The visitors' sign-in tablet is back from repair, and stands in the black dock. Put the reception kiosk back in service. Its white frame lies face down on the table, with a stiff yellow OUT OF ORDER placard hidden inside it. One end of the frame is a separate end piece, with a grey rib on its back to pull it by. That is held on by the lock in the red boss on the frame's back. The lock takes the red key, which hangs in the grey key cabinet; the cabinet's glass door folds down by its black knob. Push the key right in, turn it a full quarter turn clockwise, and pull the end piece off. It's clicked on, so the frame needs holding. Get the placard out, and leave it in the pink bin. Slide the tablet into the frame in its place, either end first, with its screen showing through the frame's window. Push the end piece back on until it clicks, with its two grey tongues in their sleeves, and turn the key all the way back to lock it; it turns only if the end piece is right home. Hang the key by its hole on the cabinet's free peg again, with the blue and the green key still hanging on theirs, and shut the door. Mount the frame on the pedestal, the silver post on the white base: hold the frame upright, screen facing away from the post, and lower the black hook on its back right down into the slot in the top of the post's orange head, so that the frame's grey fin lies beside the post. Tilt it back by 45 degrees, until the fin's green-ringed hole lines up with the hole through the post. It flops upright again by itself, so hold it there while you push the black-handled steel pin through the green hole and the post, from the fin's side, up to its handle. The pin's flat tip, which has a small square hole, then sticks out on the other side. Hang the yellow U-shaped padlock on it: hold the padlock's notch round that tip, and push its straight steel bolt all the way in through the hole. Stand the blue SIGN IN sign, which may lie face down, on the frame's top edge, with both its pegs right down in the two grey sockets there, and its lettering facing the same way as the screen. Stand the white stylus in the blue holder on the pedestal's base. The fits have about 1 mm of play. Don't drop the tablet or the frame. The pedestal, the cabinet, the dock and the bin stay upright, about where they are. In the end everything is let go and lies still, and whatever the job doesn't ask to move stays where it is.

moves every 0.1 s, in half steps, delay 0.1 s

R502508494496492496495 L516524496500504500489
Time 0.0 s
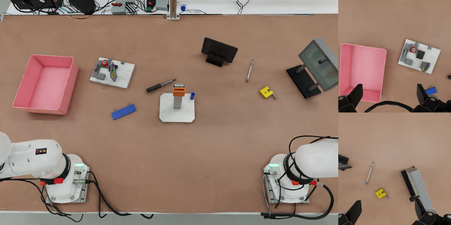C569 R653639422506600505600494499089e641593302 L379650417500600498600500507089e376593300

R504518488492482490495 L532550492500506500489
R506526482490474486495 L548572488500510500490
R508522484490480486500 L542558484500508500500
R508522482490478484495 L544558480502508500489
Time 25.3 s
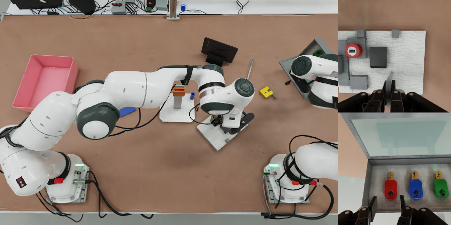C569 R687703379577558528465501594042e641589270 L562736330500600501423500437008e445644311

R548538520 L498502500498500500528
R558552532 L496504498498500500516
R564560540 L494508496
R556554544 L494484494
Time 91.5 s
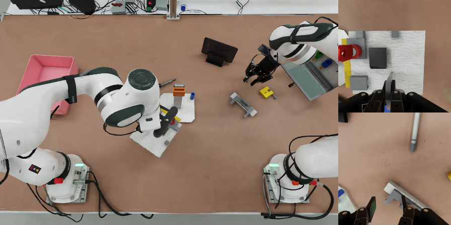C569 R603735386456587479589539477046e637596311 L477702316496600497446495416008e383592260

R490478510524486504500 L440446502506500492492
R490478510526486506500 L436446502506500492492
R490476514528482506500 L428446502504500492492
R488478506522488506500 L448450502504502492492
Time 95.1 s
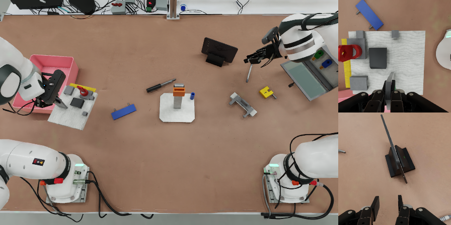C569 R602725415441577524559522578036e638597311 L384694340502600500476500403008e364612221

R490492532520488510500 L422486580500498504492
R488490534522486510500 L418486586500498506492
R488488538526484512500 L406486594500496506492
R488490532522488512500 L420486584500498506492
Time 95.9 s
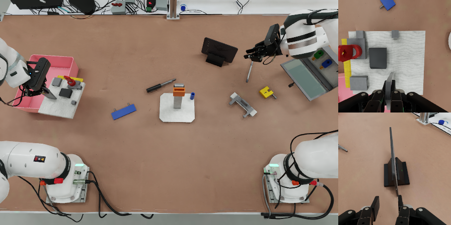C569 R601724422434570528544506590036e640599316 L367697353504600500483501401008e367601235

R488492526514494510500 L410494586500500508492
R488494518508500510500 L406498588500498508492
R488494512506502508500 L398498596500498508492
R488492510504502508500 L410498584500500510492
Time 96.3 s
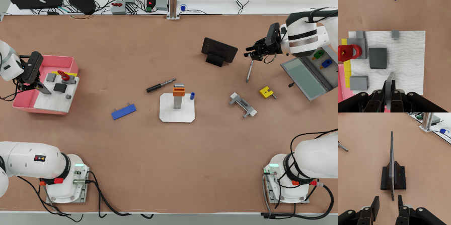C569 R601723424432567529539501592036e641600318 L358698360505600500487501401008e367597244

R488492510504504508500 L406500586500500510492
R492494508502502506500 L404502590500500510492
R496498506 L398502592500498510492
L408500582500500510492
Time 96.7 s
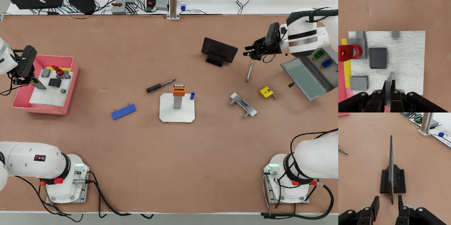C569 R600722425430565530540501592036e641600318 L348700369505600501490501400008e367593256

L416500578500500510492
L426500574500500508492
L432498570500500508492
L440496566502502506492
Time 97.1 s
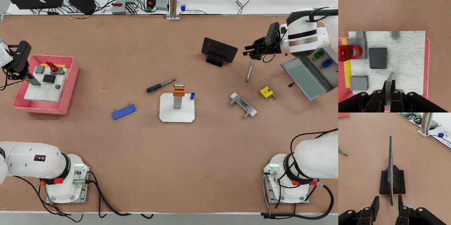C569 R600722426430564530540501592036e641601319 L341702374503600500492500400008e366591264

L446494562
L454494558502502504492
L456492554
L458492552
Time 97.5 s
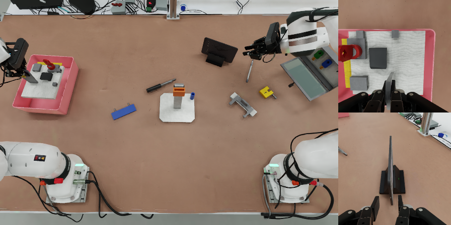C569 R600722426430564530540501592036e641601319 L336703378503600499494499400008e366591270

L458492552
L458494550
L462492548504502504492
L468492544504502504492
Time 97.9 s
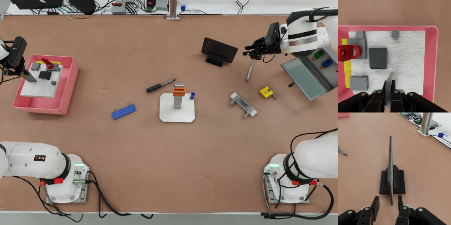C569 R600722426430564530540501592036e641601319 L334703380503600499494499400008e366590273

L472490540502504504492
L474490538502504506492
L474490538502504506492
L474490536502504506492
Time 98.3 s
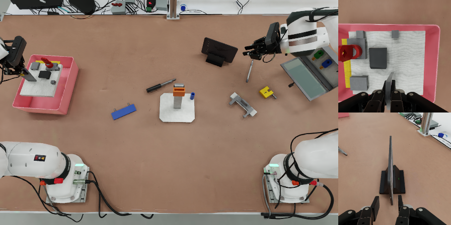C569 R600722426430564530540501592036e641601319 L333703380503600499495500400008e366590275

L476490534502504504492
L482494526
L490496516
L500498506
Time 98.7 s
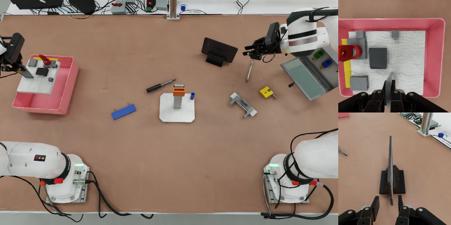C569 R600722426430564530540501592036e641601319 L330702385500600500493500400008e366590278

L506498500
L508498496
L506498496
L506498494
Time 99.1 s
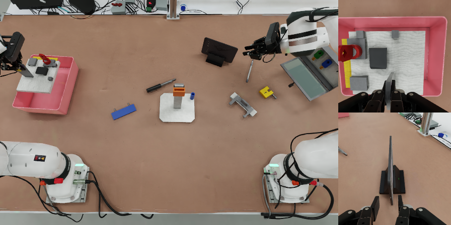C569 R600722426430564530540501592036e641601319 L330703385500600500493500400008e366590279

L504498494
L504496494
R478518508 L506526498498500500492
R456536516502500500500 L506554502492500500492
R452540518 L506560504492500500492
R446554528 L502580510488500500492
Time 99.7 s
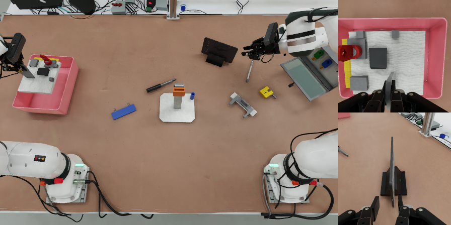C569 R596724426429564530539501592036e641602321 L331706385501600498493499400008e366591282

R446562536 L498594514486500502492
R458554536 L494580514486500502492
R470546532 L494588516486500502492
R480536528 L492590520484500502492
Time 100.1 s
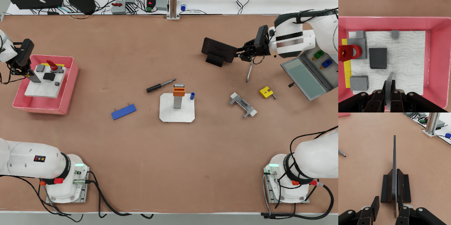C569 R589730428429564529538501592036e639605325 L332717385502600493493493400008e367592291

R490524524502506498500 L492572518488500502492
R496516518502506498500 L492560522480502504492
R498512514 L492546528474502504492
R500510512 L496514534460502504492
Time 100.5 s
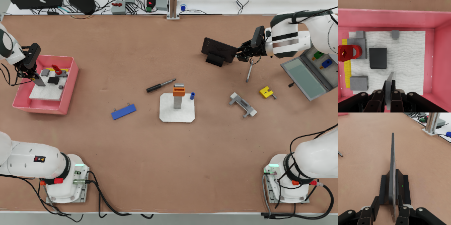C569 R587732429429564529539501592036e639607328 L332726387501599486493487401008e369595302

R500510512 L498488540450500504492
R500510510 L498468546444500506492
R498510508 L496462552442498508492
R498510506 L494466534450498508492
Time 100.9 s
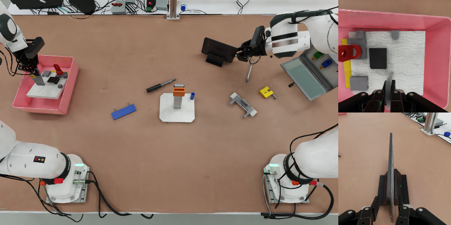C569 R588732430430564531540500592036e638607328 L333721391501593464491465407008e371600315

R498506504 L490474516458498508492
R500504504 L486480486472496508492
L484478460482496506492
L482472440490496506492
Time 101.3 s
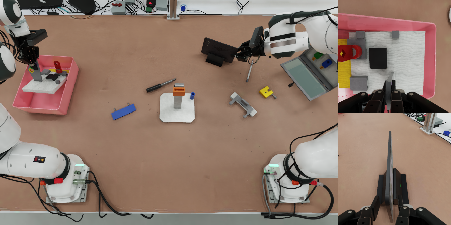C569 R587734431430564531541500591036e638608329 L334717394500588452491452413008e372605324

L480464426492496506492
L480462414494496506492
L482460406496498506492
L484468404500498506492
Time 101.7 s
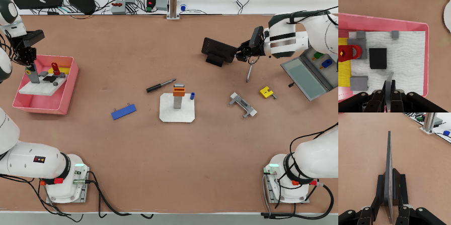C569 R587734431430564531541500591036e638608329 L332713388501587451491452413008e371602319

L486476406502498506492
L486484410504498506492
L486488412506498508492
L486490414506500508492
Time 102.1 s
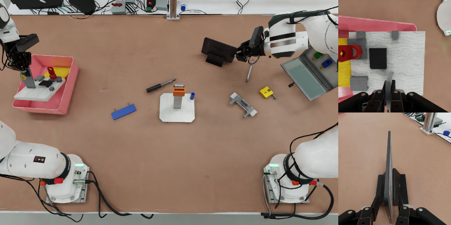C569 R587734431430564531541500591036e638608329 L332710378502589454492454412008e370597309

L486490416506500508492
L488490418506500508492
L486492420508498508492
L484492422508498508492
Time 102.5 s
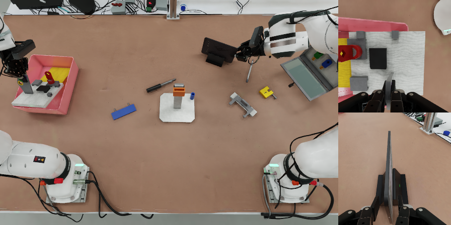C569 R587734431430564531541500591036e638608329 L331709370501590457491457410008e368593298

L484494422508498506492
L484494424506498506492
L484494424506498508492
L484494430506500508492
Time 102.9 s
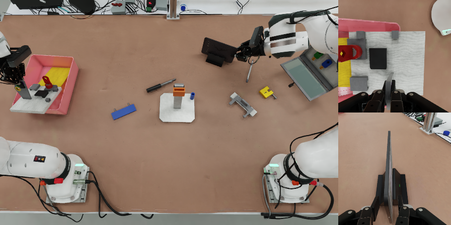C569 R587734431430564531541500591036e638608329 L331709362503592460492461408008e367591288

L486494434506500508492
L486496446506500508492
L486496456504498510492
L484484454506498510492
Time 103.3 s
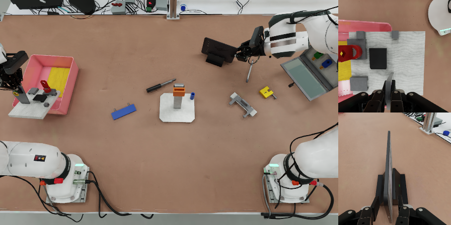C569 R587734431430564531541500591036e638608329 L331708356503593464491464407008e366591279

L482470446510498510492
L482472452510498510492
L484466448512498508492
L486464446512498508492
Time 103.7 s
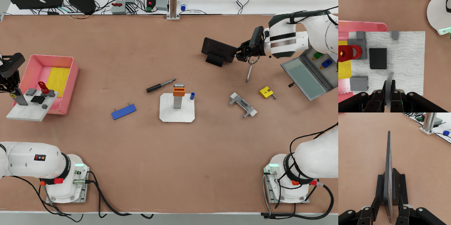C569 R587734431430564531541500591036e638608329 L330706353503594467491467406008e366591272

L486466446510498508492
L486474454506498508492
L486478456504498510492
L484482458502500510492
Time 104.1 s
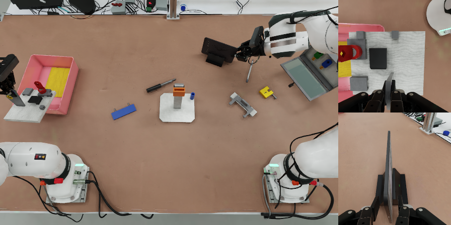C569 R587734431430564531541500591036e638608329 L330701349504596474492474404008e366592261

L484482460502500510492
L484482460502498510492
L484480460502498510492
L484480458502498510492
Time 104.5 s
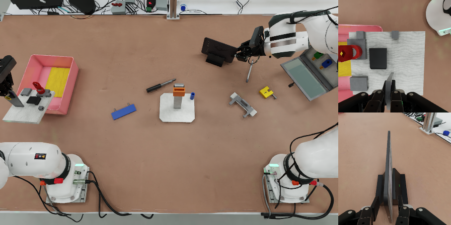C569 R587734431430564531541500591036e638608329 L330699347504597476492477403008e366593256

L484482460500498510492
L484486466500500510492
L484490470498500510492
L482492474498500510492
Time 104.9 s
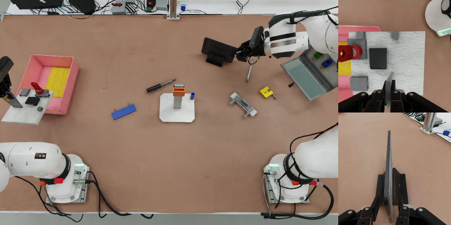C569 R587734431430564531541500591036e638608329 L330698345504597478492479403008e366594252

L482494474496500510492
L482494474496500510492
L486494478496498508492
L494494486498498506492
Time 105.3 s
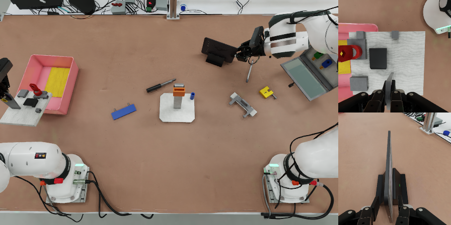C569 R587733431430564531541500591036e638608329 L329698343502597477492477403008e367594251

L498496494
hold
hold
hold
